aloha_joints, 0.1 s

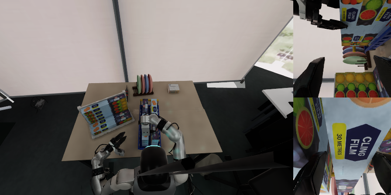R joints -129 -24 92 36 4 -35 74, 335 31 198, 37 -3 -93, 2 100 -3, 57. L joints 4 49 33 -11 18 -58 -23, 248 171 191, 70 -72 -1, -1 1 -100, 63. Camera -87 48 1020, 62 -3 -79, -3 -100 2
[0.073, 0.849, 0.574, -0.199, 0.315, -1.007, -0.405, 0.77, -2.250, -0.422, 1.612, 0.627, 0.078, -0.604, 1.294, 0.69]

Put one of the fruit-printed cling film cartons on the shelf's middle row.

[0.073, 0.849, 0.574, -0.199, 0.315, -1.007, -0.405, 0.76, -2.236, -0.429, 1.624, 0.590, 0.077, -0.574, 1.270, 0.68]
